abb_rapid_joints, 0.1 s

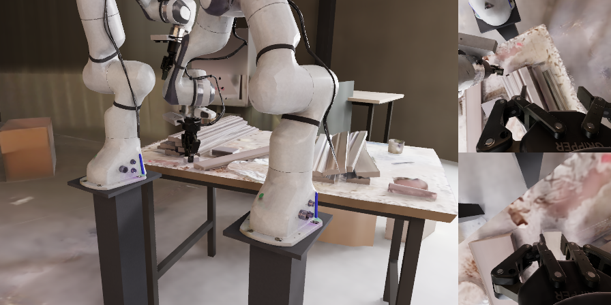R joints 71 31 -7 -119 18 149 77, 253 223 18, -9 5 -99, 48 88 0, 29. L joints 9 -19 1 -133 9 100 25, 363 409 304, -28 9 -95, 31 95 0, 88. Camera -807 -624 425, 82 51 -27, 53 -85 1
T_ROB_R: MoveAbsJ [70.5,30.6,-7.2,-119.1,18.1,149.0,76.7], vmax, fine, tool0;
T_ROB_R: g_MoveTo 29.1;
T_ROB_L: MoveAbsJ [8.7,-18.7,1.4,-133.4,8.8,99.7,24.6], vmax, fine, tool0;
T_ROB_L: g_MoveTo 88.4;

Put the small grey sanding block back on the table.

T_ROB_R: MoveAbsJ [70.5,30.2,-7.3,-119.4,18.0,148.7,76.6], vmax, fine, tool0;
T_ROB_R: g_MoveTo 49.6;
